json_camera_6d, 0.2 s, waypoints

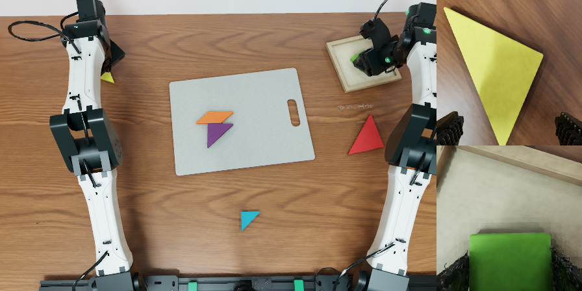R 403 -239 1007, -27 -12 96, 83 -53 17, 47. L -316 -216 993, -23 5 97, 67 -71 20, 57. Camera 895, -3 -34 -94
{"right": {"position": [0.403, -0.239, 1.007], "rotation": [-0.486, -0.840, -0.239, 0.832, -0.529, 0.167], "gripper": 0.047}, "left": {"position": [-0.316, -0.216, 0.993], "rotation": [-0.703, -0.699, -0.129, 0.672, -0.713, 0.201], "gripper": 0.057}}

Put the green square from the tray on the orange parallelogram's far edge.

{"right": {"position": [0.403, -0.239, 1.007], "rotation": [-0.486, -0.839, -0.245, 0.831, -0.530, 0.167], "gripper": 0.038}, "left": {"position": [-0.316, -0.216, 0.993], "rotation": [-0.701, -0.700, -0.137, 0.674, -0.713, 0.191], "gripper": 0.058}}
